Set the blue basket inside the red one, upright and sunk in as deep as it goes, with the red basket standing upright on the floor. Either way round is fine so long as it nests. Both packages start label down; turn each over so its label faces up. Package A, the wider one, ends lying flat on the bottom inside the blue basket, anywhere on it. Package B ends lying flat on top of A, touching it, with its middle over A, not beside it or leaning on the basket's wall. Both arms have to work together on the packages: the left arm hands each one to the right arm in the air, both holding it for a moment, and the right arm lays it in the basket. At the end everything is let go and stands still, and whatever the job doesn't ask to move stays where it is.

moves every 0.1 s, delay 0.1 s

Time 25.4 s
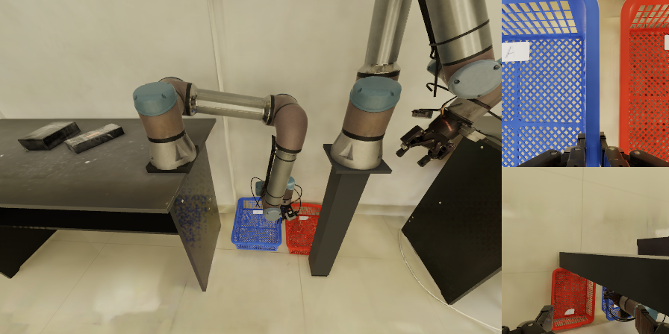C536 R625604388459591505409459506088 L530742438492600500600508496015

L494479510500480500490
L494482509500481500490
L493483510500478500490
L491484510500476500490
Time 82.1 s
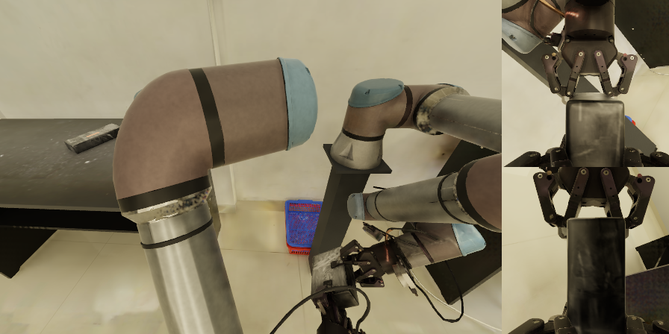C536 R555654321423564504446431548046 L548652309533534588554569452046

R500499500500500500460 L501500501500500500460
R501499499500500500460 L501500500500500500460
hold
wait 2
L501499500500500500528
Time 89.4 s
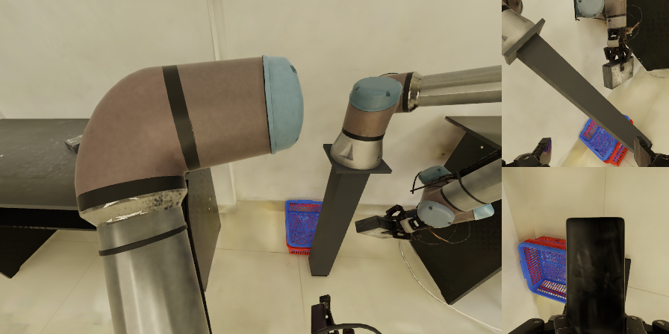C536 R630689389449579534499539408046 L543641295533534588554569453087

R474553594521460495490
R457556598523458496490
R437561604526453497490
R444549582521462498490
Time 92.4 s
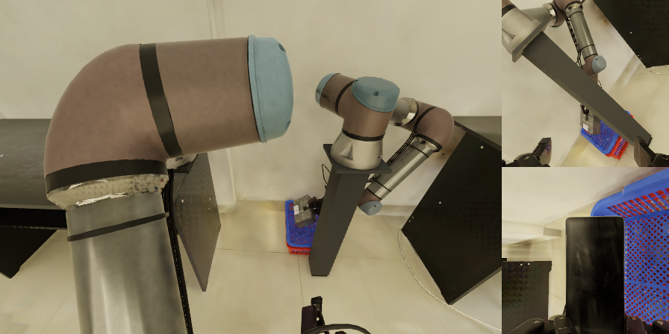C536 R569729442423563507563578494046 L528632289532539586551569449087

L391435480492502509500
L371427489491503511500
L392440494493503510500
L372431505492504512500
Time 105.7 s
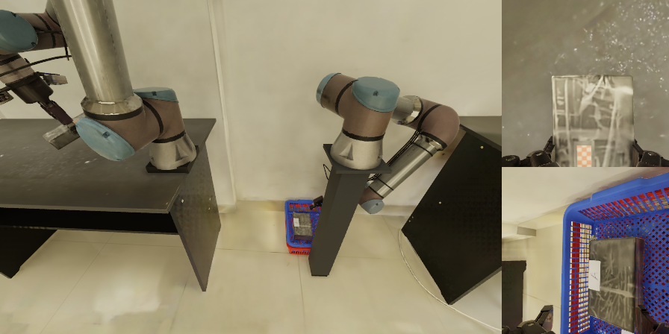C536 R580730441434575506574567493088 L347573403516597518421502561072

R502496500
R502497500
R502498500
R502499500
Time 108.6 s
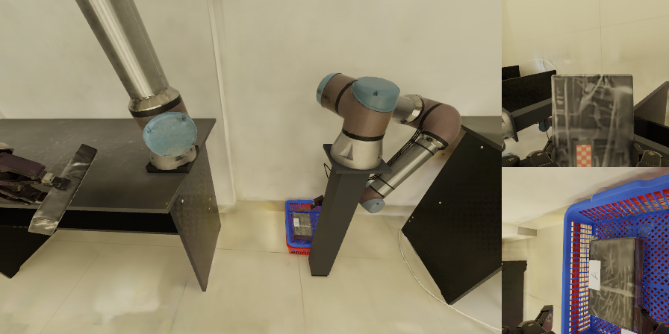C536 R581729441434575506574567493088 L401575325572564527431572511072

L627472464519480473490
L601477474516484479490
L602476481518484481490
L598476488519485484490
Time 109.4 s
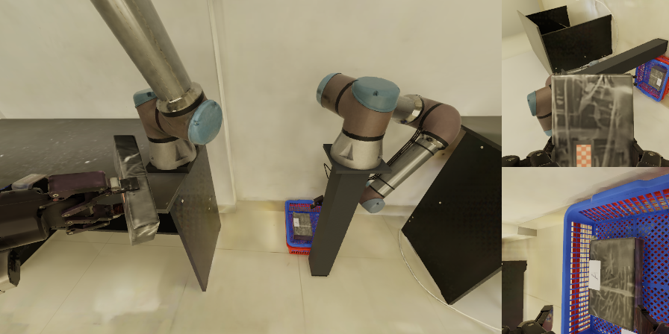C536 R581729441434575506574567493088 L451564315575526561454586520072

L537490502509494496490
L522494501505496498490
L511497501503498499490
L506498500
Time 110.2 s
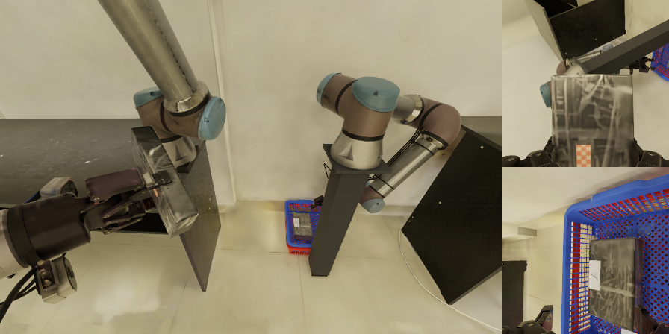C536 R581729441434575506574567493088 L460561315572518567456586525072

L505498500503499499490
L510495500507498498490
L518491499512496496490
L526487499518494495490
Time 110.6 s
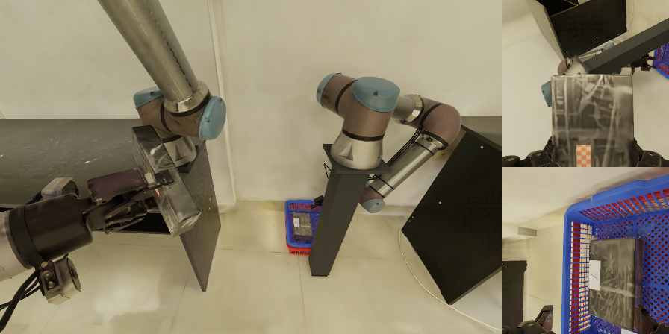C536 R581729441434575506574567493088 L462561315572515568456586527072

L533484497524492494490
L541481496529490493490
L548479494535488494490
L555478492539487495490
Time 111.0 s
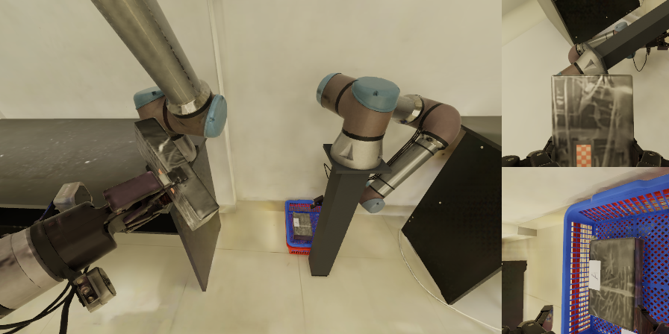C536 R581729441434575506574567493088 L470556315567497574458581542072

L562479489544485496490
L569481486548483499490
L576485483551481502490
L584491481554479505490
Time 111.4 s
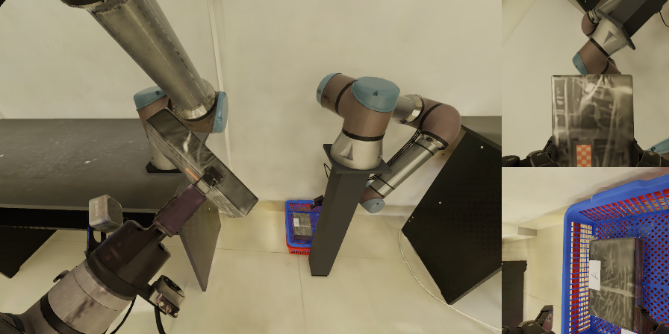C536 R581729441434575506574567493088 L488551312555463574452558565072

L593499480556478509490
L602509481557476512490
L610520484557475516490
L618532489557474519490
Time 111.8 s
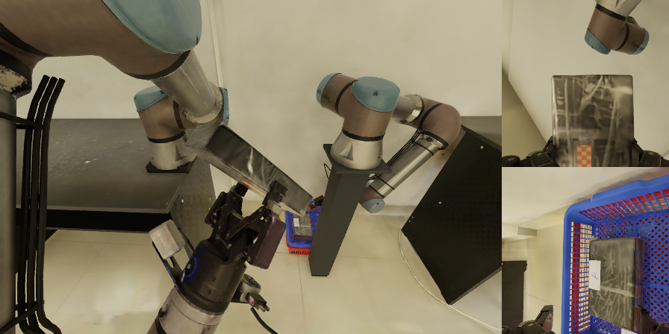C536 R581729441434575506574567493088 L508551308547438562437525573072

L624545496556472523490
L596539500542478519490
L599548508541478521490
L601558517540477523490
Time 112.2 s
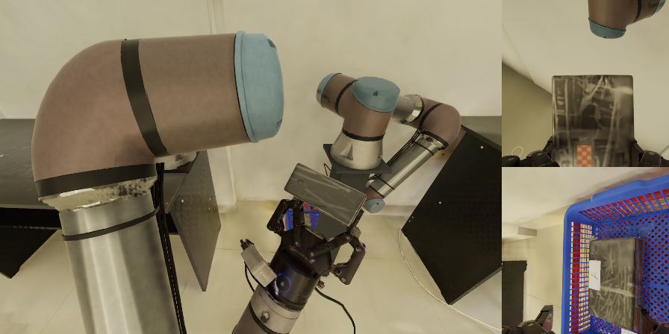C536 R581729441434575506574567493088 L534560306548423542422484560072

L610571528541475526490
L587559526532480521490
L589568535532478523490
L587575544532478524490
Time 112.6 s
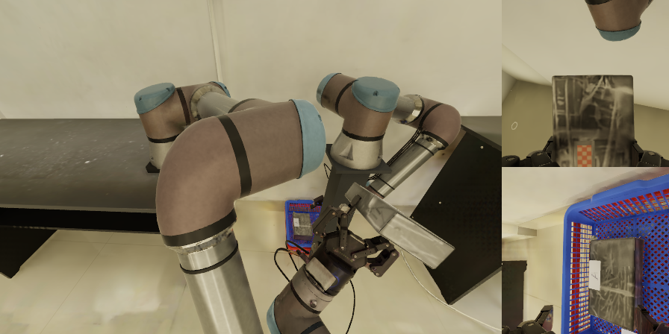C536 R581729441434575506574567493088 L561576313558423527419450532072

L589584554533476527490
L569568546525481521490
L566572552524481522490
L560573556523482522490
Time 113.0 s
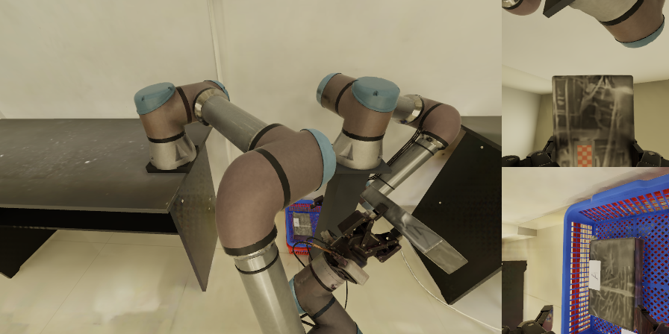C536 R581729441434575506574567493088 L578592323567429521427432507072

L558575560522482522490
L552575562521483522490
L544568558518484519490
L534557550515487516490
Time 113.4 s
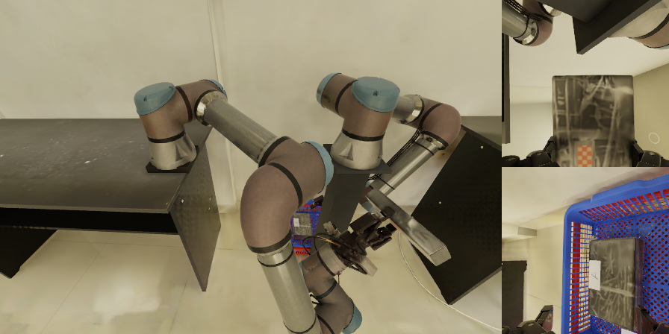C536 R581729441434575506574567493088 L591610338577439520441421483072

L523542537511490512490
L514527524507494508490
L508515514504497504490
L504508507
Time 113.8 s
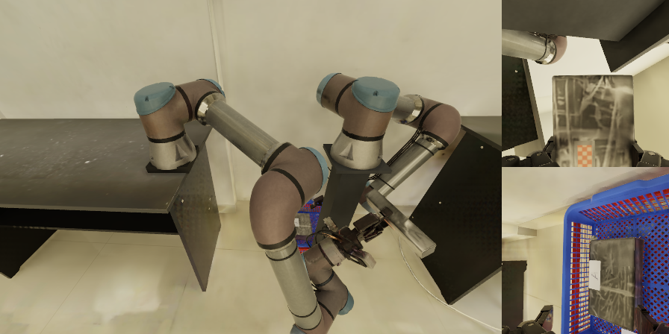C536 R581729441434575506574567493088 L597619346581444521451418472072

L501503503
hold
hold
hold
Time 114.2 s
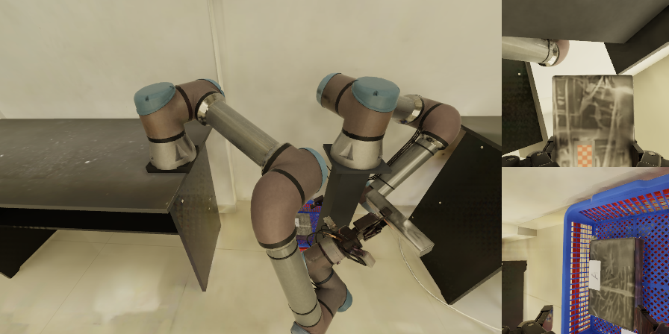C536 R581729441434575506574567493088 L597620347581445520451418471072

R502499500
R506498499498503501500
R514495496495506501500
R524491493491511502500
R535487489486516503500
R544483485482520504500
R553478479478525505500
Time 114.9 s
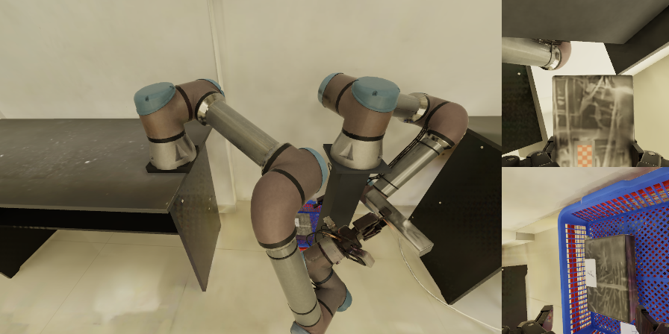C536 R589727439433574506571567477088 L597620347581445520451418471072

R560473473474528506500
R566467465471532507500
R569461456468535508500
R571455447465538510500
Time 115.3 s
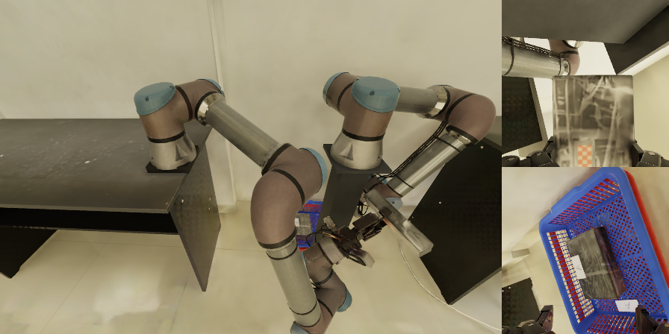C536 R602721433431572507560562450088 L597620347581445520451418471072

R570448438463540511500
R567442429461542513500
R563435420460543514500
R556429413459543515500
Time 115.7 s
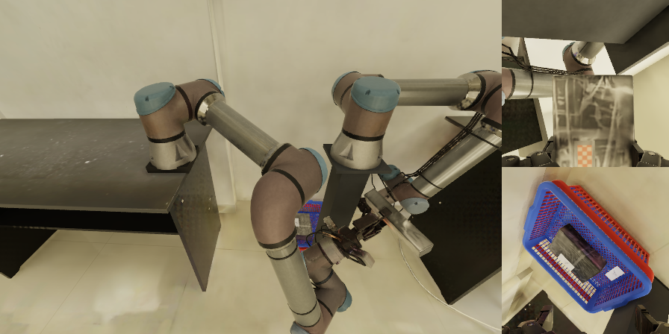C536 R619708418427568509532545417088 L597620347581445520451418471072

R548424406458544517500
R533440426468533513500
R525436422468533514500
R518432419467533516500
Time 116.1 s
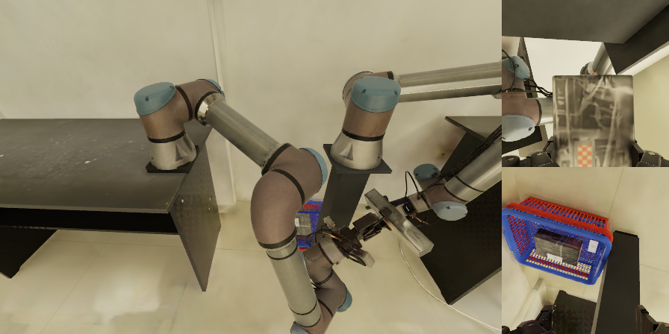C536 R630692398423562514497518402088 L597620347581445520451418471072

R511423410464535518500
R504415403462537520500
R500432424471529516500
R492429424471529516500
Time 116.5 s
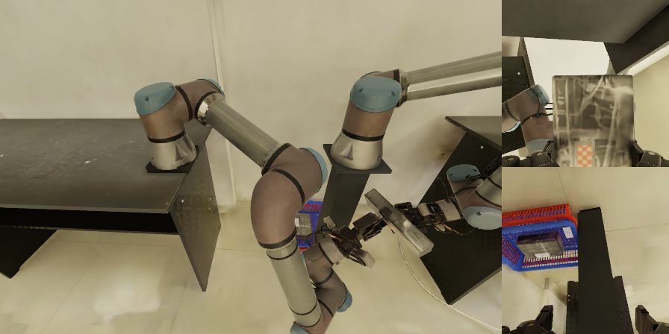C536 R632672375419554520466483407088 L597620347581445520451418471072

R485427425471528517500
R477421422469529519500
R470416421468530521500
R464415424469529521500
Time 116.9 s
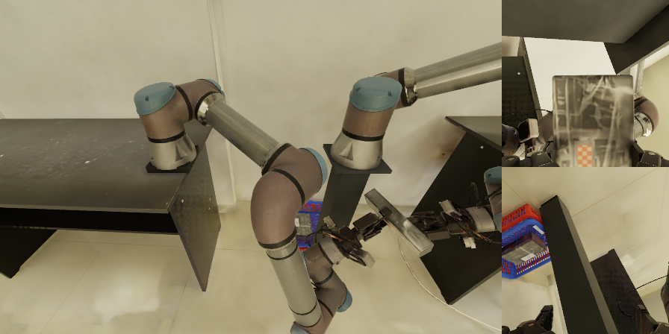C536 R629657359417549526452460422088 L597620347581445520451418471072

R460417430470527521500
R458421437473525520500
R457427445475522519500
R458434453478520517500
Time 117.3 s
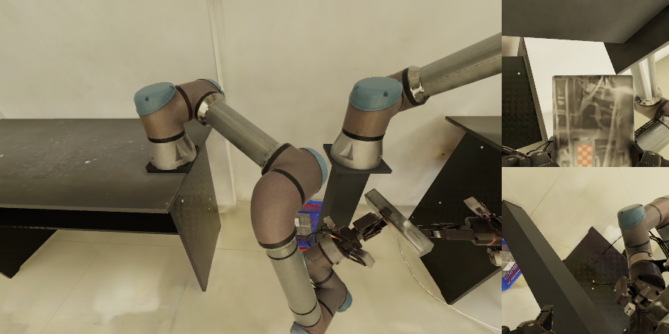C536 R620637343416542534446435447088 L597620347581445520451418471072

R461442461481517515500
R466451469484514513500
R472461476488511511500
R480472484491508508500
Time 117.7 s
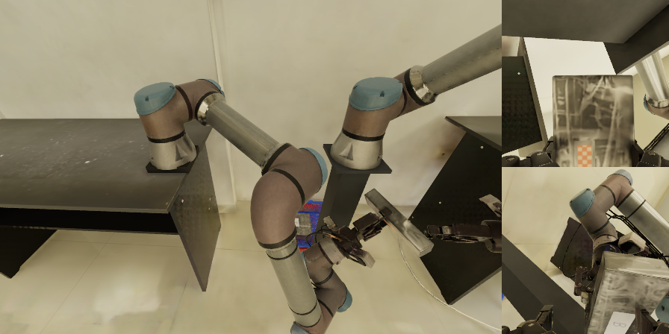C536 R611624334416537539449421466088 L597620347581445520451418471072

R487482490494505505500
R492489494497503503500
R496494497
R498497498
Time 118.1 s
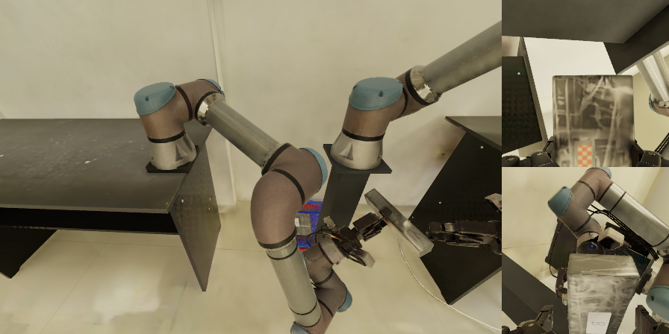C536 R608620331416536541451418471088 L597620347581445520451418471072

R499498499
hold
hold
hold
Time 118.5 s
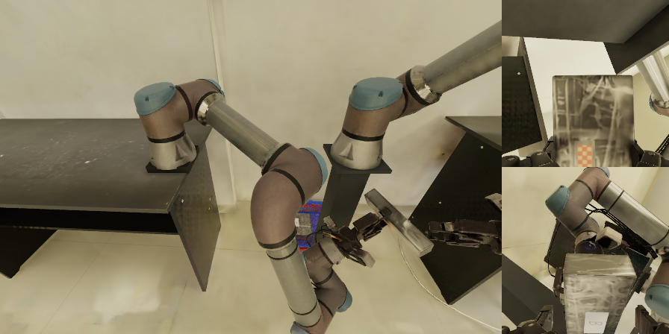C536 R608619331416535541451417472088 L597620347581445520451418471072

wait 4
R495502503
R490504505499500500500
R484505508
R481506509498501499500
R481506509
R481507510
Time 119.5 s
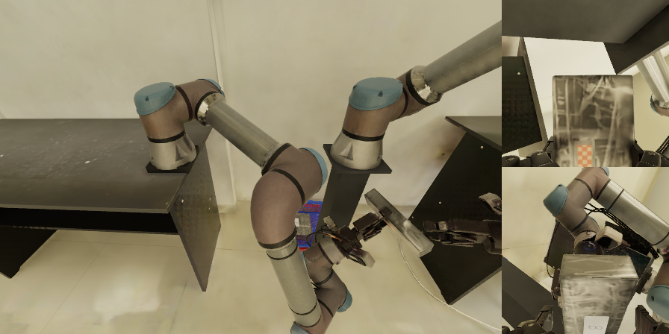C536 R603620333416536541451417473088 L597620347581445520451418471072

R480507510
R480508511
R479508511
R481508510
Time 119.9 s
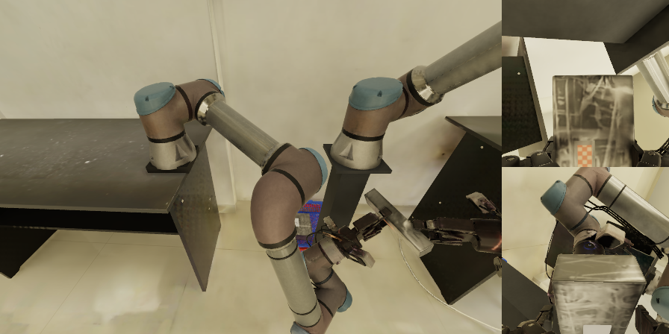C536 R599622335417537541450417474088 L597620347581445520451418471072

R485506508
R490505506
R493504504500500500460
R495503504500500500460
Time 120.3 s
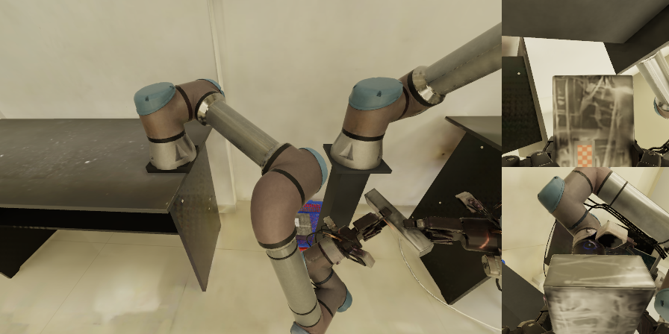C536 R596623336417537541450417474088 L597620347581445520451418471072

R497502503500500500460
R498502502
R498501502501500501460
R498501502501500501460
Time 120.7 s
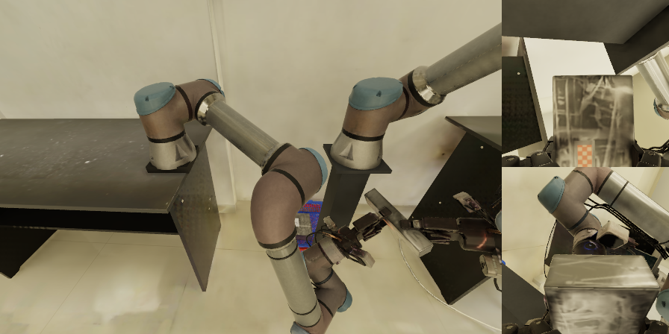C536 R596624337417538541450417474079 L597620347581444520451418471072

R498501502501500501460
R498500502
R499500502
R499500502
R499500502 L500501499500500501515
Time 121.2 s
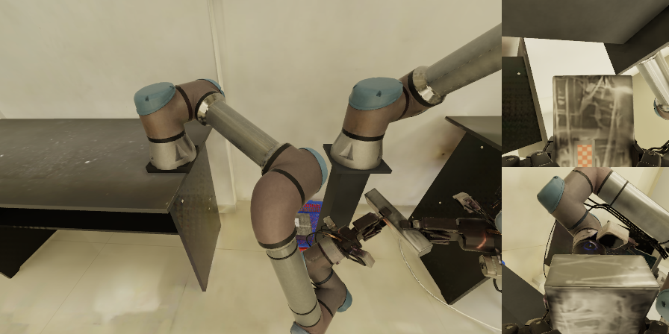C536 R596624337417537541450417474079 L597620347581445520451418471072

R499500502 L500501499500500501515
R499500502 L495504498500500501515
R499500502 L490507497500500500515
L486509495500500500511
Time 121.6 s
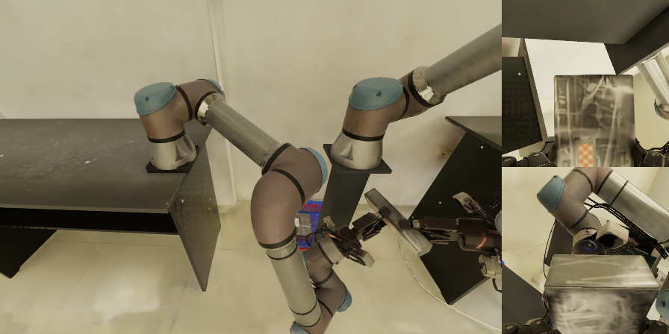C536 R596623337417537541451417474079 L596621347581445521451417471087

L484511495
L483512495
L485511496
R500499500 L486507496
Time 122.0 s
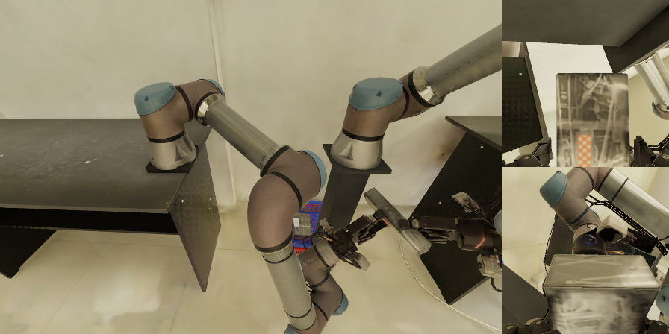C536 R595624337417536542451417473079 L593623346581445521451418472087

R500497500 L487504496
R500495500 L487501497
R500495499 L489499497
R500489499 L489493496
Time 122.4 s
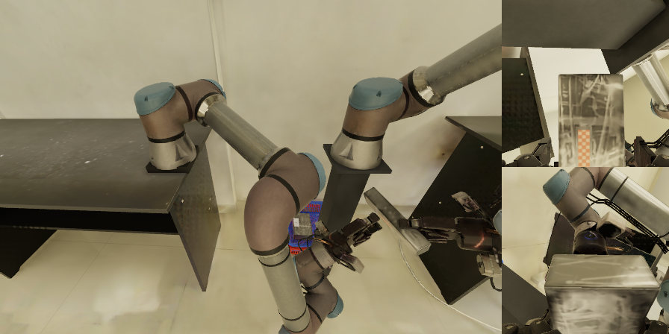C536 R595623337417536541451417473079 L590624345581445521451418471087

R500485499 L488488496
R500480499 L487484496
R500479499 L487483496
R500483499 L490486497
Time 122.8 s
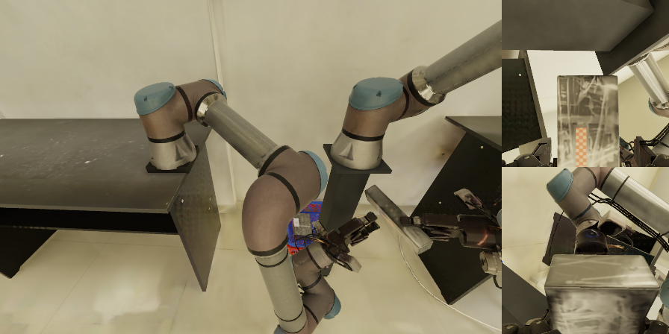C536 R595619337417536541451417473079 L586621345581445521451418471087

R500488499 L494490497
R501493499 L496494498
R501496499 L498497498
R501498499 L499498499
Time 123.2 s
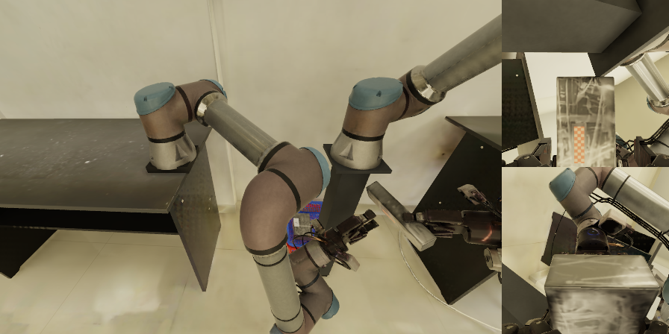C536 R595617337417536541451417473079 L585619344581445521451418471087

hold
hold
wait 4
R502504502500499499490
R511514505500498498490
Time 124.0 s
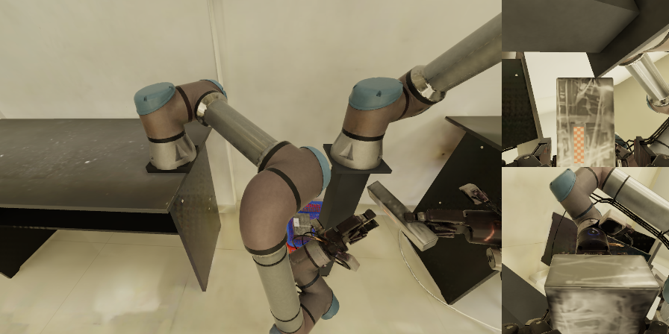C536 R596617337417537541450417474079 L585619344581445521451418471087

R523529510501495495490
R539547519502491493490
R554567529503488489490
R567587544504484486490
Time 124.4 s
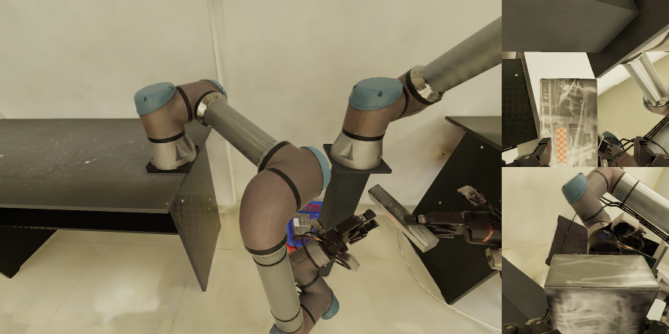C536 R602624340416540538448420471079 L585619344581445521451418471087

R575605561506480483490
R559585553505484486490
R559596569507481484490
R554607586509479483490
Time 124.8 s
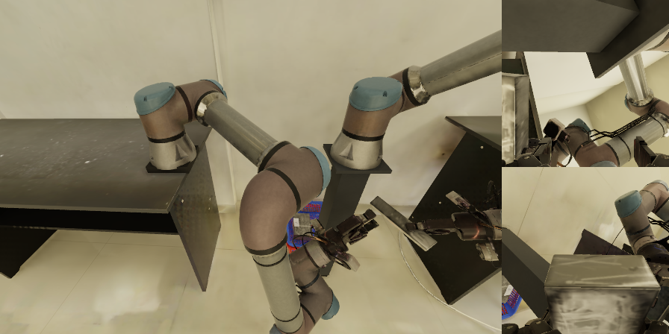C536 R619647352417549527444428460079 L585618344581445521451418471087

R541587572507482486490
R536600592510479484490
R523574570508484488490
R516589590511480486490
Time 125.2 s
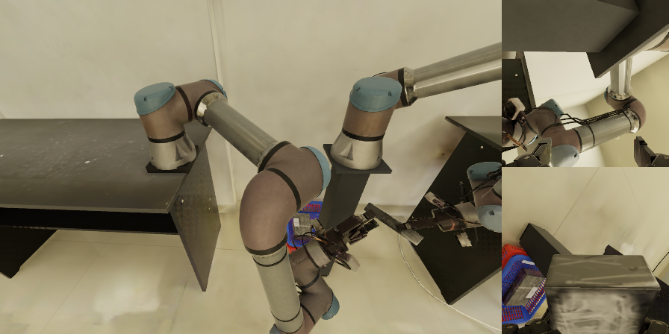C536 R629670372421558518443439446079 L585618344581445521451418472087

R504602609515476484490
R499584592513480487490
R484595607516476485490
R483569579512482489490
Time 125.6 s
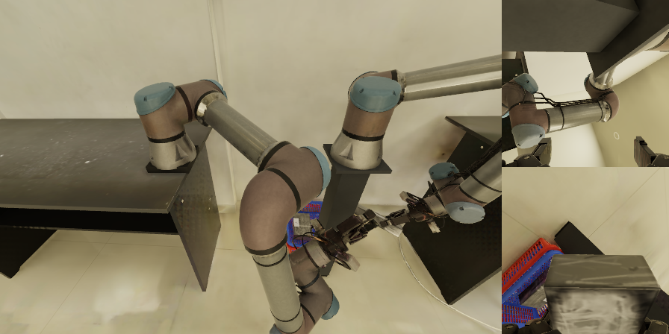C536 R631692394426566511447452430079 L585619344581445521451418471087

R466578591515478488490
R448584598518475487490
R453567579515479490490
R436571582518476489490
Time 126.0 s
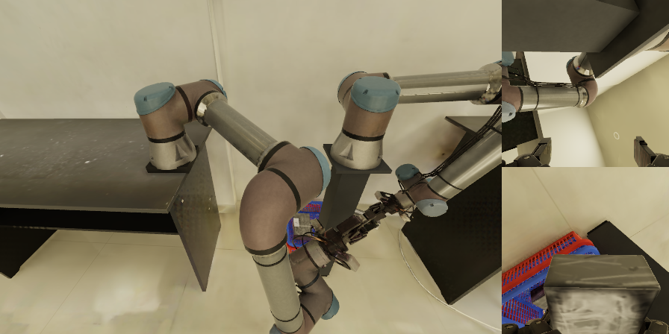C536 R623711417431573507457467416079 L585619344581445521451418471087

R423569576520475490490
R435553558516480492490
R425551554517479493490
R422546545517480494490
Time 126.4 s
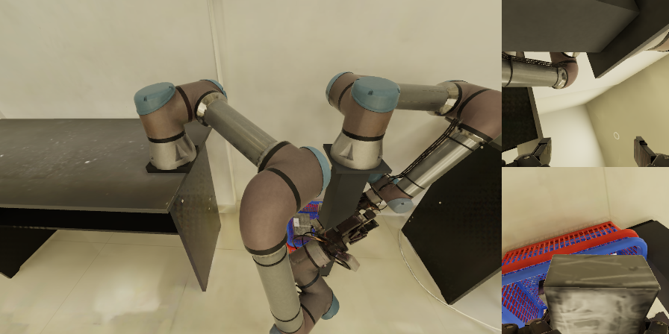C536 R607726433436577505471482406079 L585619344581445521451418471087

R420542539516480495490
R425536530515482496490
R441527520512486497490
R460517512508491498490
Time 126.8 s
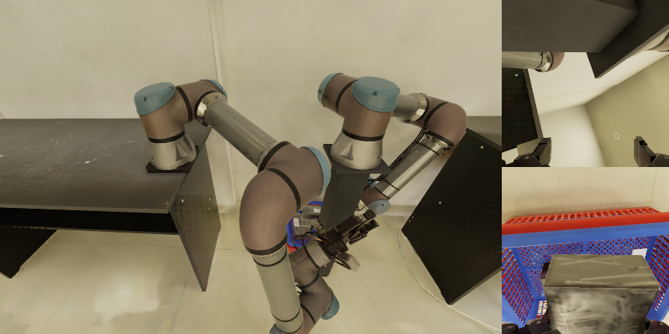C536 R589736442439579505486496401079 L585619344581445521451418471087

R476509506505495499490
R488504503502497500490
R494502501
R497501500
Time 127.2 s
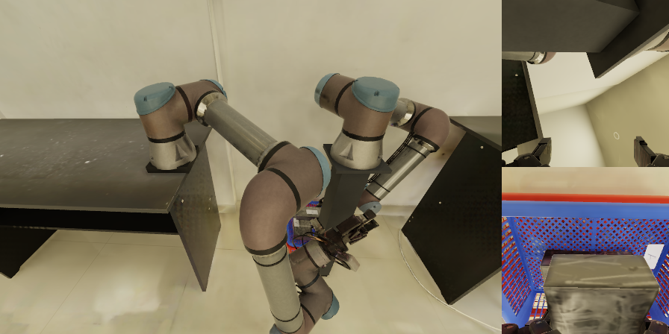C536 R584738444439579506490500400079 L585619344581445521451418471087

hold
hold
hold
hold
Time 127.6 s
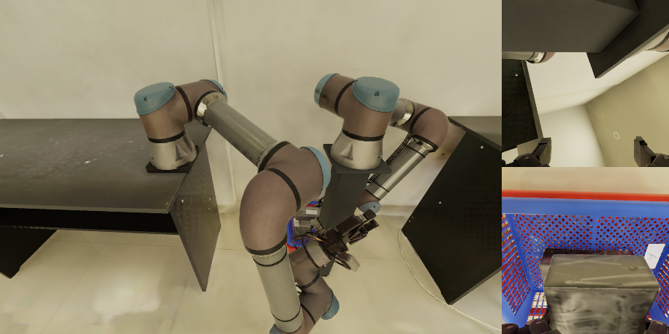C536 R583738444439579505491500400079 L585619344581445521451418471087

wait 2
R498505501
R496511501
R493516501
R491519501
R490521501
R490522501
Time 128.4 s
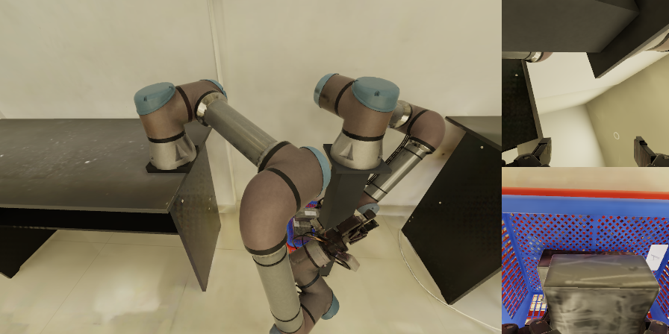C536 R581742444439579505491500400079 L585619344581445521451418471087

R490521502
R492522501
R493522501
R494523501
